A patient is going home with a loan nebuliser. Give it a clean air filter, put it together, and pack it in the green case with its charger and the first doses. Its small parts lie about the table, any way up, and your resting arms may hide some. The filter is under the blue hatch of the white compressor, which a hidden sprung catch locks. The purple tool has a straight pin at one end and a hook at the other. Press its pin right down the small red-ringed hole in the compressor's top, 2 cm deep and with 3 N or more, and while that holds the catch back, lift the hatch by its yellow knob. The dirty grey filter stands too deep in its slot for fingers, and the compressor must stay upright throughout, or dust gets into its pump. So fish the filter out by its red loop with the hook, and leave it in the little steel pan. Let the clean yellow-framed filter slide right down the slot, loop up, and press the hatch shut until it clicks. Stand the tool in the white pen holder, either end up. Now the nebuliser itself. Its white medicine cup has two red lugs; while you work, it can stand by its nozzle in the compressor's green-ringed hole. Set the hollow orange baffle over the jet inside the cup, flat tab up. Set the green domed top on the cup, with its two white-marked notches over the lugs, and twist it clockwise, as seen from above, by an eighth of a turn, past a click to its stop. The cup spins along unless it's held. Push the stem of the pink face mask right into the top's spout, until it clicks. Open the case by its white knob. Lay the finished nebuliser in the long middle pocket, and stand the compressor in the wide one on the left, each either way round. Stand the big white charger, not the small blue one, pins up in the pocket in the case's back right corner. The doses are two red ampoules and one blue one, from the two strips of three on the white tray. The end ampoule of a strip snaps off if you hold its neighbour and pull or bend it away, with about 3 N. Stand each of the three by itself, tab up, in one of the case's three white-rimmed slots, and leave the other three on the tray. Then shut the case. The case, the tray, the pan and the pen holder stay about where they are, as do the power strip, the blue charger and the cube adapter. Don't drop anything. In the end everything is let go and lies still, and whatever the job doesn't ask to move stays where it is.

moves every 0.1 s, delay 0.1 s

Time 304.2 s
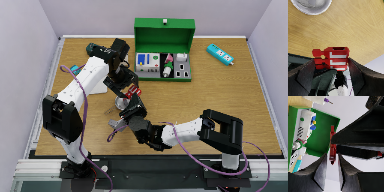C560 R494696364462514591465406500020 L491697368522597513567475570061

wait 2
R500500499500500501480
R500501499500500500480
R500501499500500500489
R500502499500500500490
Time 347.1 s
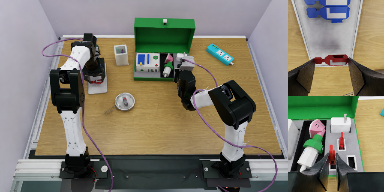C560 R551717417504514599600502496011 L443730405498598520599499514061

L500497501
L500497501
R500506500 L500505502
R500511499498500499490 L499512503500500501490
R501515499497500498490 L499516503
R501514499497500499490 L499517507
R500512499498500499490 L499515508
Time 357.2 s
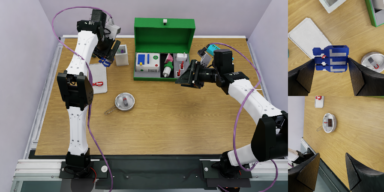C560 R539692380422547541558578522047 L464702415521592533582501443061

R467493505500496509500 L568479465517562497490
R477492503501497506500 L570481470522562495490
R485491501501498505500 L571482472525563493490
R492491501501499503500 L571481472527562490490
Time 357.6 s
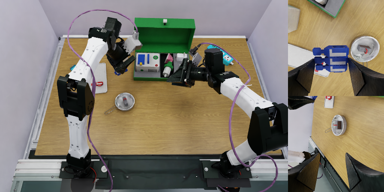C560 R532692381418542539553582522047 L482702402540589523537507407061

R494492500501499503500 L571479473528561488490
R494493499 L570479473529558487490
R494493499 L568479472529556486490
R495494498 L561480474526550487490
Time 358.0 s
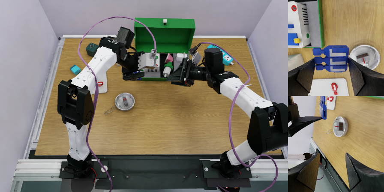C560 R532692382418541539552582522047 L501701394557581512485525405061

R496495498 L555480476524544487490
R497496498 L542480481519534488490
R498496499 L532482483515527489490
R499497499 L521481487510518491490
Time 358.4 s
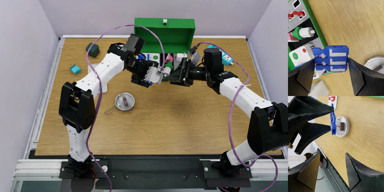C560 R531691381417541539551583523047 L514701389566575503455542421061

R499497500 L514482490507512492490
R500497500 L510484490504507494490
R500498501 L509485491503505494490
R500498501 L508486490502504495490
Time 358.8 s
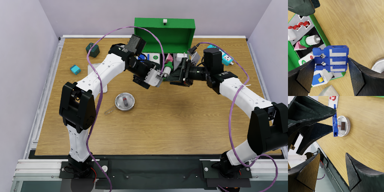C560 R530691381417540538551583523047 L515700389568574502451546426061

R500498501 L508486490502504495490
R500498501 L507486491502504495490
R500498501 L505489494501502496490
L502495498
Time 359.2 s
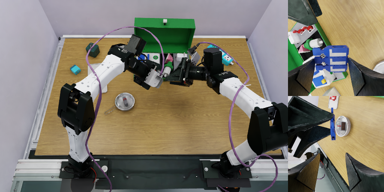C560 R530690381417540538550583523047 L518695386571570501451551429061

hold
L499505500
L499505501
L499505501
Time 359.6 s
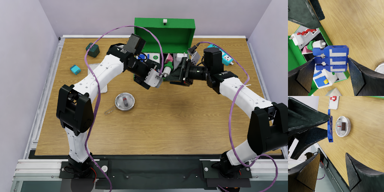C560 R530690381417540538550583523047 L518695386572570501451551429061

L499503501
L499503501
L499503501
L499503501
L499503501
L499503501
R491503503500500499488 L499503501
R482505505500501499488 L499503501
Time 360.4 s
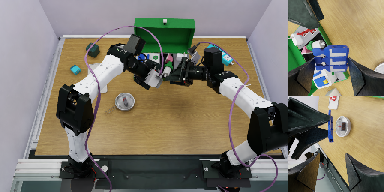C560 R529690381416540538550583524040 L518695386572570501451551429061

R476508508500501499491 L499503501
R476512511 L499503501
R481512515500504499500 L499503501
R484510516501505499500 L499503501
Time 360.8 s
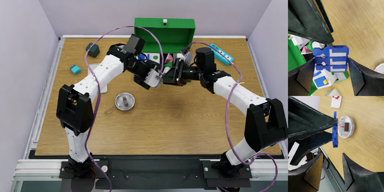C560 R522693381416540535550583525036 L518695386572570501451551429061

R488507515501505499500 L499503501
R490506513501504499500 L500502501
R495504511501504499500 L500502501
R498504509501504499500
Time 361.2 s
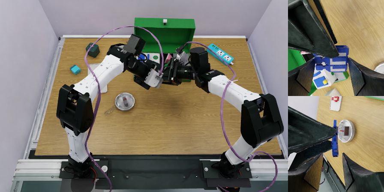C560 R519694384416540536550583525036 L518696386571570500451550429061

R500504507501503499500
R500504506500503499500
R500504506500503499500
R500504506500503499500
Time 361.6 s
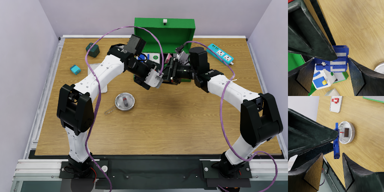C560 R518694384416540537551583525036 L518696386571570500451550428061

R500504505
R500502503
hold
hold
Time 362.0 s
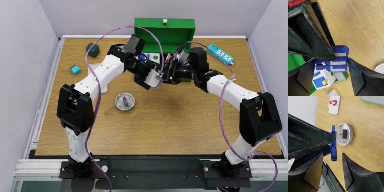C560 R519695386418541539552582524036 L518696386571570500451550428061

hold
hold
hold
R500500499500500500483
R500500499500500500483
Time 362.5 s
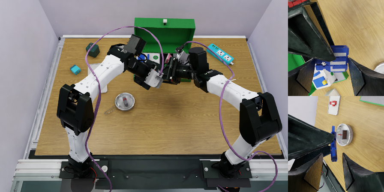C560 R519695386418541539552582523031 L518696386571570500451550428061

R500500499500500500488
hold
hold
hold
R501500499500500500481
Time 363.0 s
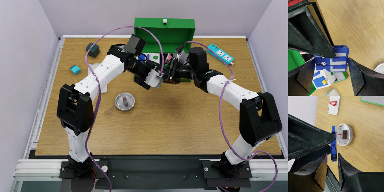C560 R518695386418541539552582523019 L518696386571570500451550428061

R501500499500500500481
R500499499500499501489
R500499499500499501490
R500499499500499501490
R500498499
hold
R500499499
R499499498
R499499498
R499499498
hold
R499499498
R499499498
R499499498
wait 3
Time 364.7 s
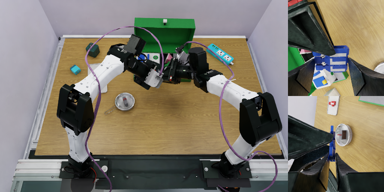C560 R519695386418541540552582523011 L517696386571570501451550428061

R505498495
R511496492
R516495489501501499490
R519494486
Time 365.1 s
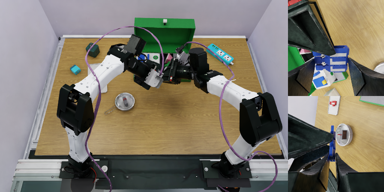C560 R520695385417540539551583524011 L518696385572570499451550429061

R527495494509507492490 L497500503
R534496502516513486490 L494502505
R551499513524521476490 L493503505501498502490
R567505526529530468490 L496502502
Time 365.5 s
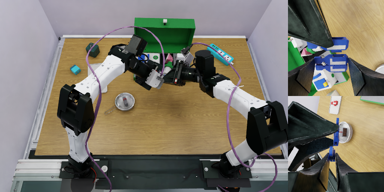C560 R525690381420537548555577531011 L518696386571570500451550429061

R579513540529535463490 L491501504497494502490
R585519549527538460490 L484501508494489502490
R587523561523538460490 L469501516488476504490
R588522568521537461490 L457500522483466506490
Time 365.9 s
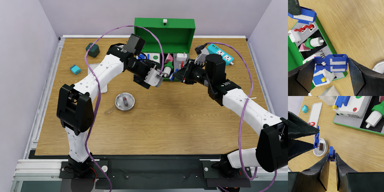C560 R542689391447537576580550532011 L514697389569572505456547424061

R589522569519536462490 L448499526479457507490
R589523567516536462490 L443501527476451507490
R569525555513531467490 L437506527472445506490
R550524545511527471490 L433510526470441506490
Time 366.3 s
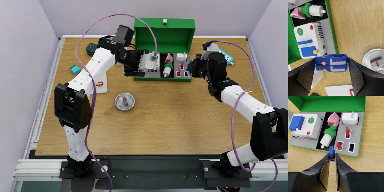C560 R561698408479535591597521514011 L498694400560577522493532406061

R520528531509521479490 L432510525471439504490
R498534520506517485490 L433509523473439503490
R490534510505513489490 L432510521475437501490
R495535504503511491490 L431511522477435500490
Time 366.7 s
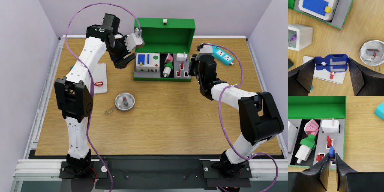C560 R557709415491531595599508507011 L474695414537586536554511417061

R510532503502512492490 L433518520480436499490
R518530503501512493490 L436524518482437499490
R520522502500511493490 L445534514485444499490
R520516500499510493490 L453538513488449499490
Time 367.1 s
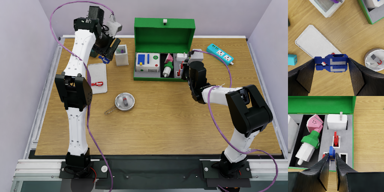C560 R556715416493529595600507505011 L456700422517590540589502455061

R519510500499510493490 L459549513490454499490
R518510499499509493490 L461555516494457499490
R518512498498509493490 L467555518497464500490
R519514498497509493490 L472556518499470500490
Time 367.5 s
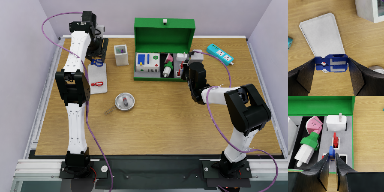C560 R556714417494527596600507504011 L444714425502594534600499495061

R517514498496509493490 L483546516501479501490
R515511498497507494490 L492539512501487501490
R511508498497505496490 L497524508502493501490
R508505498498504497490 L499514507502496501490
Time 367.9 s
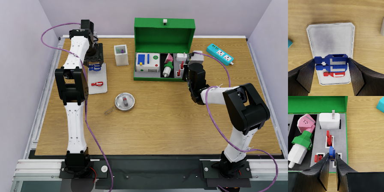C560 R560717417501528596600503498011 L439726427497594533599500511061

R504504498498502498490 L500509505
R501503498 L500506503
R500502499 L500507501
L500507501
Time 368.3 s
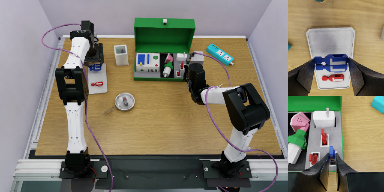C560 R561718416504530595600501496011 L439726429496594535599499513061

L500507500
L500507499
L500506498
R499499500 L500504498
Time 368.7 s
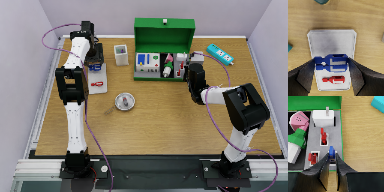C560 R561718416504530595600500496011 L439728429495594535599500514061

R499499500 L500502498
R499499501
R498499500
R498499500 L500498501
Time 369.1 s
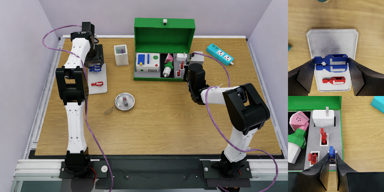C560 R561718416504530595600500496011 L439729428495594534599501514061

R498499500 L500498501
L500498501
L500498501
L500498501
L500498501
L501498501
R499504500499500500490 L501503501499500499490
R500509500 L501508501498500499490
R500513500497500499490 L501513501497500499490
R500517499496500499490 L501516500496500499490
R500516499497500499490 L501513500497500499490
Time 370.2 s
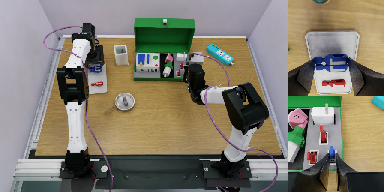C560 R561721416504533594600499496011 L439733429495595531599501514061

R500515499497500499490 L501508500
R499515499499499500490 L502502500
R498515500501499501490 L502498500
R498511500 L502498500
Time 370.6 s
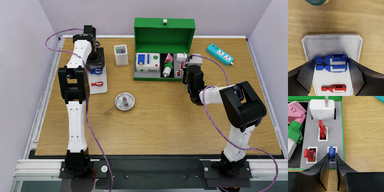C560 R561725416504534594600499496011 L439735429495595530599501514061

R499507500 L501498500
R499502500 L501498500
L501498500
L502498500
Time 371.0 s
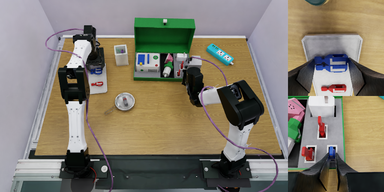C560 R561726415504533594600499496011 L439735429495595530599501514061

L502498500
L502498500
L501498500
L501498500
hold
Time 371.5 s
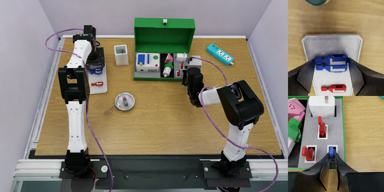C560 R561726415503533594600500497011 L439735429495595531599501514061

hold
hold
hold
R500500500500501500522 L500500499499500500514
R500500500500501501522 L500500500499500500512
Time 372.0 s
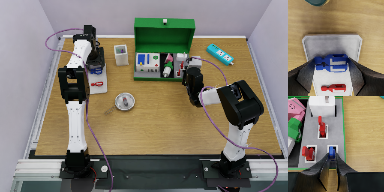C560 R561726415503533594600500497011 L439735429495595530599501514061

R500500500500501501520 L500500500500500500511
L500503499
L500506497
L500506497
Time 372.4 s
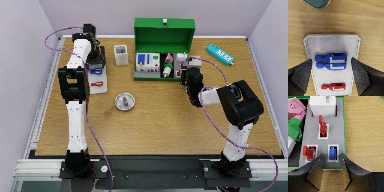C560 R561727415503533594600500497031 L439733429495595531599501514072

L500506497
R501496490500500500520 L500494498
R501493479500500500520 L500481501
R496483482501500499515 L501468492501501500500
